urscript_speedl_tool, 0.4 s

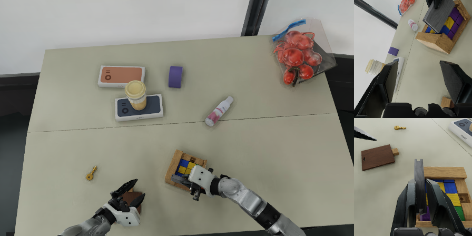R 4 941 235, -83 48 30, 34 1 94, 12. L -130 924 201, 65 28 71, 29 77 -57, 55. Camera 1058, -2 90 43, 100 2 0

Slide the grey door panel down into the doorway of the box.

speedl(in_tool([0.000, 0.002, 0.000, 0.00, 0.00, 0.00]), a=5) # right
rq_move(255) # right
speedl(in_tool([-0.025, -0.006, -0.013, -0.04, -0.19, -0.68]), a=5) # left
rq_move(99) # left
